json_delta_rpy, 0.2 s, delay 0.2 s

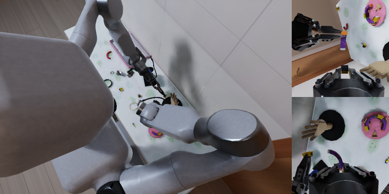R 315 54 215, 31 33 -89, -86 -31 -41, 9. L 401 68 238, 14 -94 -32, 27 34 -90, 18. Camera 107 -174 1105, 21 31 -93, 83 -56 0

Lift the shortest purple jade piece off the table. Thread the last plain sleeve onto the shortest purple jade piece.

{"right": {"position": {"x": 3.7, "y": 2.2, "z": 2.0}, "rotation": {"roll": -0.1, "pitch": -0.3, "yaw": 0.6}, "grip": 0.00}, "left": {"position": {"x": -3.0, "y": -1.7, "z": -0.7}, "rotation": {"roll": 0.0, "pitch": -0.1, "yaw": -0.1}, "grip": 0.00}}
